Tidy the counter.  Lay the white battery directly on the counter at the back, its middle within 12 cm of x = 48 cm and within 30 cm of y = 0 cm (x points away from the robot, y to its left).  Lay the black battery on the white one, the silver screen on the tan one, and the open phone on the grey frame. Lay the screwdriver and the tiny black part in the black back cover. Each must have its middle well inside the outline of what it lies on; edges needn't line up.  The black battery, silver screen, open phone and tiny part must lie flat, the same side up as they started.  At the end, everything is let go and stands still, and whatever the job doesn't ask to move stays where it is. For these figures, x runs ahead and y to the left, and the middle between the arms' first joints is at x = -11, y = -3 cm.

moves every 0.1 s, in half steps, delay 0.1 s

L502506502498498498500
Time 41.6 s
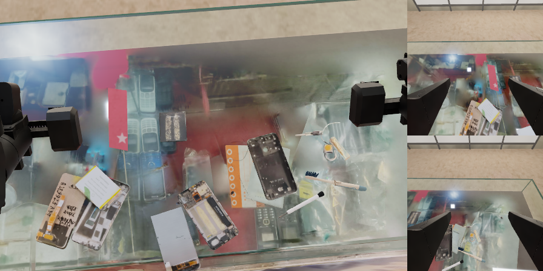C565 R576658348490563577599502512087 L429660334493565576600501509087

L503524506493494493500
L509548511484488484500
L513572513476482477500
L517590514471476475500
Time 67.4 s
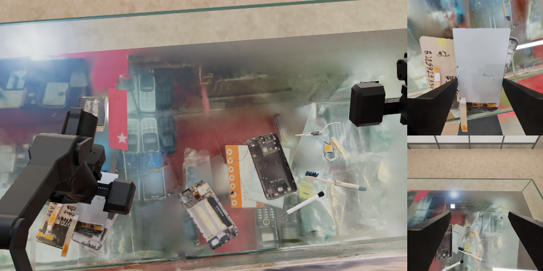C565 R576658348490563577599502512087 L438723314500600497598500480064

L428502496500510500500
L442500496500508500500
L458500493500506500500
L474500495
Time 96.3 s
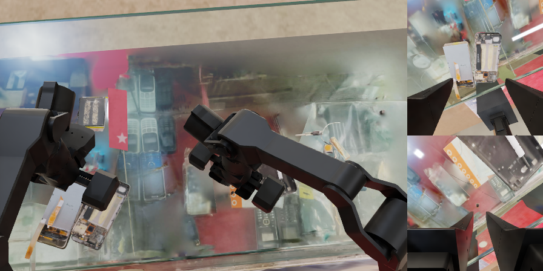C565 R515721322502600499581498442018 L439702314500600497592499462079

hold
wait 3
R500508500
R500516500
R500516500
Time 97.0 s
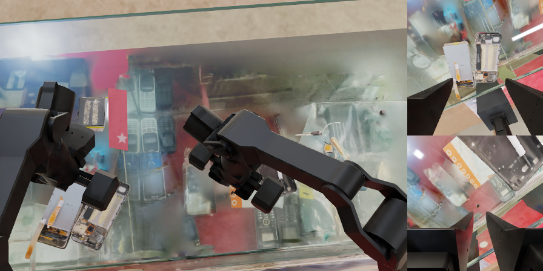C565 R515722322502600499581498442018 L439702314500600497592499462079

R500514500
R500514500
R498514502
R500512502
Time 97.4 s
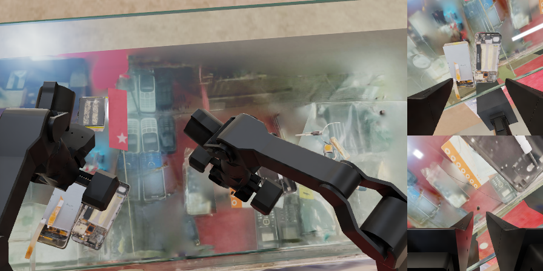C565 R515725322502600499581498442018 L439702314500600497592499462079

R500512500
R500510500
R500510500
R500510500
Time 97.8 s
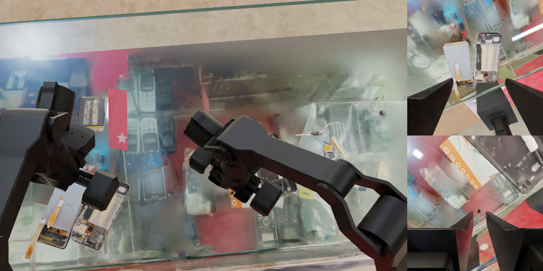C565 R515727323502600499581498442018 L439702314500600497592499462079

R500510500
R500508500
R500506500
R500508500
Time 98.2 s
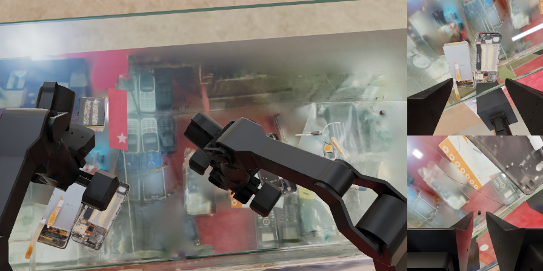C565 R515729323502600499581498442018 L439702314500600497592499462079

R500510500
R500508500
R500510500
R500508500
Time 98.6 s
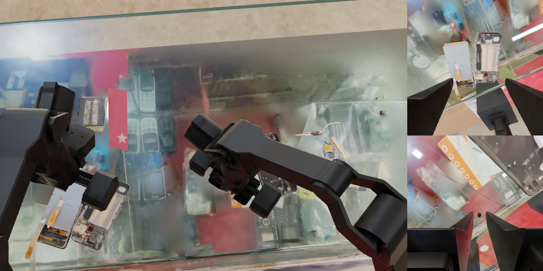C565 R515730322502600499581498442018 L439702314500600497592499462079

R500504500
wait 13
R500500500
R500500500498500500487
R500502500500500500487
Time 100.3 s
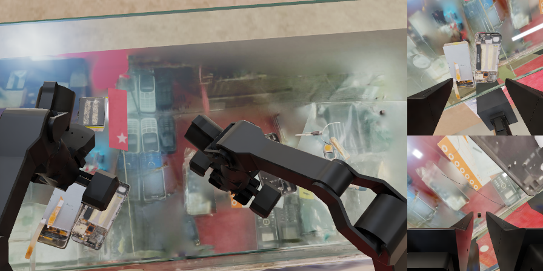C565 R515730323501600499581499442008 L439702314500600497592499462079

hold
hold
hold
hold
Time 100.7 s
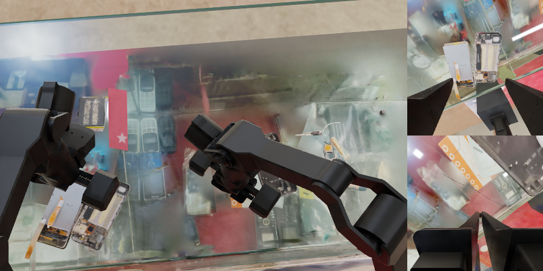C565 R515730323501600499581499442003 L439702314500600497592499462079

R500496500
R500490500
R500482500
R498474502
R498472502
R498472502
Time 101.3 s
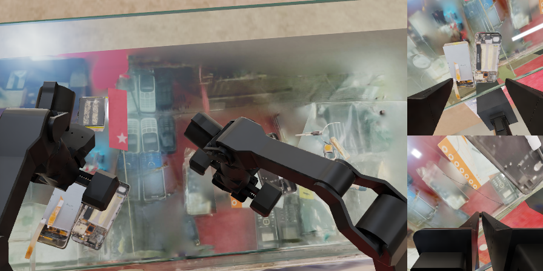C565 R515727322502600499581497442003 L439702314500600497592499462079

R498472502
R498472502
R498482502
R498492502
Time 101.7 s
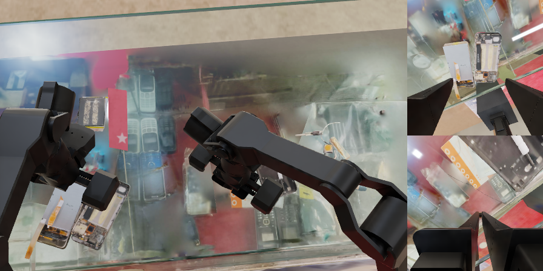C565 R515723322502600499581497442003 L439702314500600497592499462079

hold
R498496502
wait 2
R524500521500514500500
R581504555500548500500
R628508578500574500500
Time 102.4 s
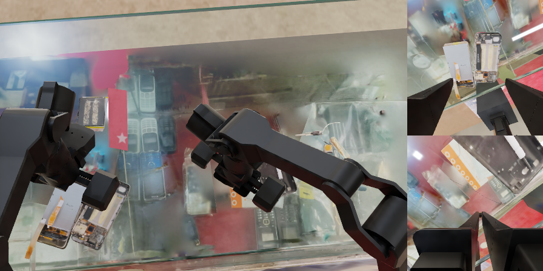C565 R521723327502600499573498432003 L439702314500600497592499462079

R614508561500564500500
R554504526500530500500
R508500503
hold
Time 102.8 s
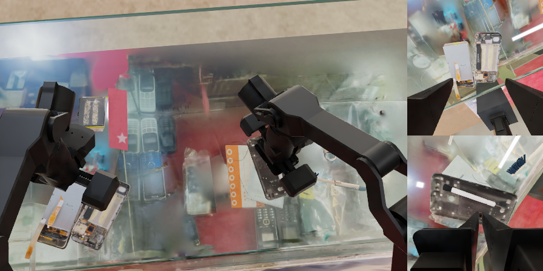C565 R535724335502600498551497414003 L439702314500600497592499462079

hold
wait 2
R500510500
R498520500500502502500
R498526498
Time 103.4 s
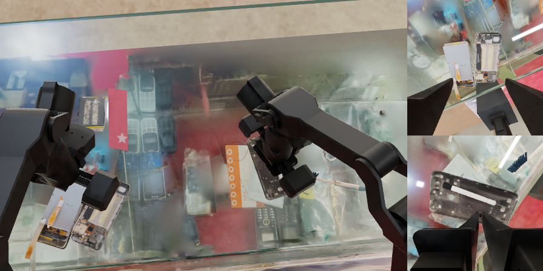C565 R535725335502600499551498414003 L439702314500600497592499462079

R498524498
R500516498
R500510498
R500508498
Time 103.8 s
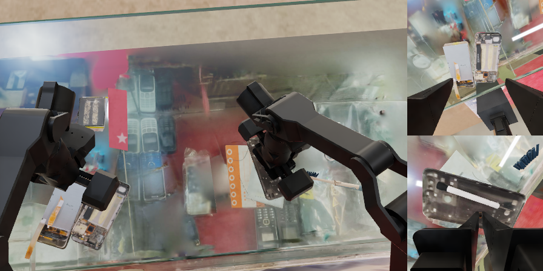C565 R535729335501600498551498414003 L439702314500600497592499462079

R500506500
R500506500
R500504498500500498512
R500502498500500498512
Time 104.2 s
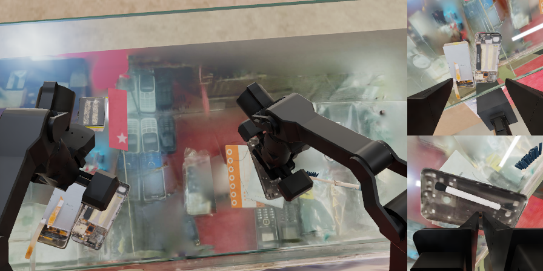C565 R535730335501600498550498414008 L439702314500600497592499462079

R500502498500500500506
hold
R500496500
R500490500
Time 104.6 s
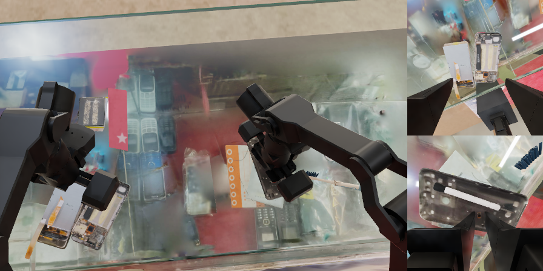C565 R535730335502600498550498414013 L439702314500600497592499462079

R498484500
R498478500
R500474502
R500474500
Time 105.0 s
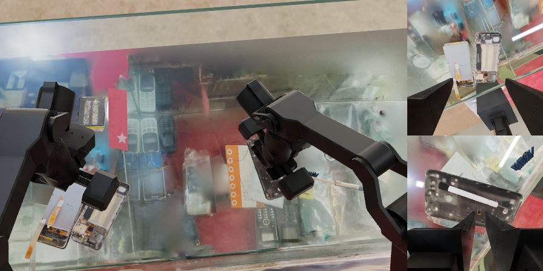C565 R535726335502600498550498414013 L439702314500600497592499462079

R500474500
R498474500
R500486500
R500494500
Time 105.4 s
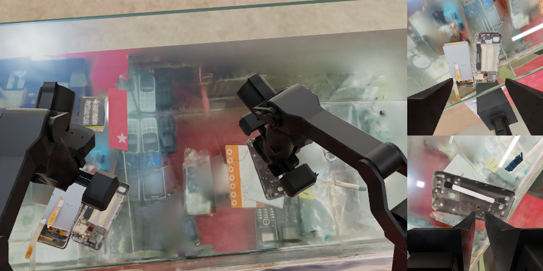C565 R535721335502600498550498414013 L439702314500600497592499462079

hold
hold
R508482503
R527440507
R546406507
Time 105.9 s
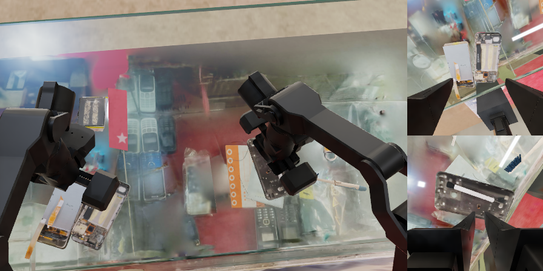C565 R537717336501600499550498413013 L439702314500600497592499462079

R542418501
R520462498
R504492500
hold
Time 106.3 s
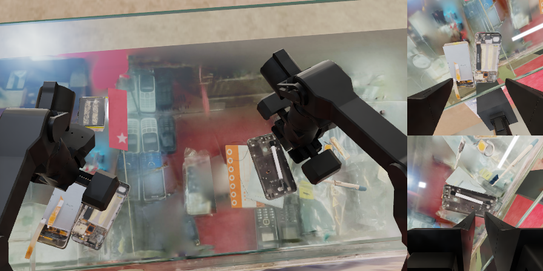C565 R542706336501600498550498414013 L439702314500600497592499462079

hold
hold
hold
hold
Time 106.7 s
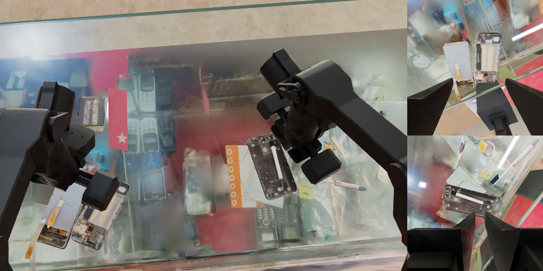C565 R542706336501600499550498414013 L439702314500600497592499462079

hold
hold
hold
hold
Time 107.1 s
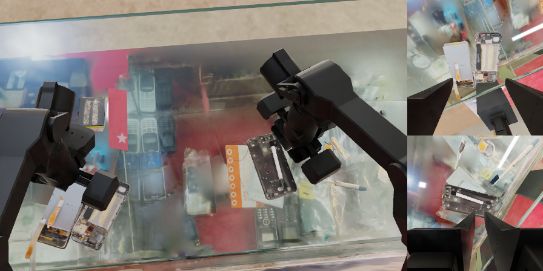C565 R542706336501600498550498414013 L439702314500600497592499462079

hold
hold
hold
hold
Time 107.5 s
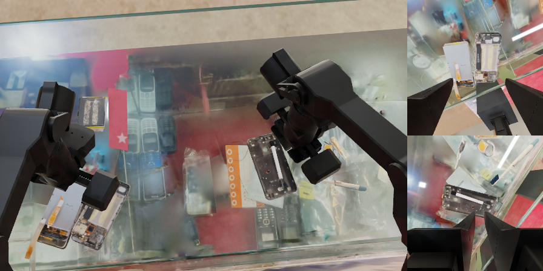C565 R542706336501600498550498414013 L439702314500600497592499462079

done
